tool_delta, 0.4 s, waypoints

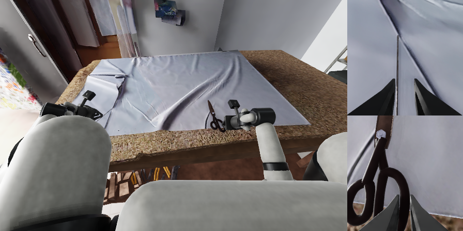R 272 535 456, -21 81 55, 98 16 15, 13. L -398 510 500, 31 74 59, 89 -1 -45, 23. Base. Camera 551, 0 72 70, 100 -1 0

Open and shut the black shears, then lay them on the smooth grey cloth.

R498503501499499500487 L499500501500500500499 B500500500
